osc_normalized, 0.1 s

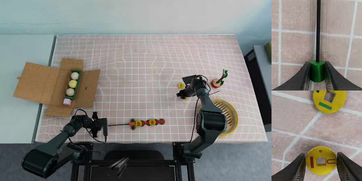R 335 -334 33, 5 2 -100, 25 -97 0, 41. L 145 199 22, 1 -22 -98, -100 -7 0, 19. Camera 6 -21 1016, 35 0 -94, 0 -100 0

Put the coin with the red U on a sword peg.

[-0.089, 0.136, 0.032, -0.004, 0.003, 0.182, 0.43, 0.000, 0.000, 0.000, 0.000, 0.000, 0.000, 0.90]
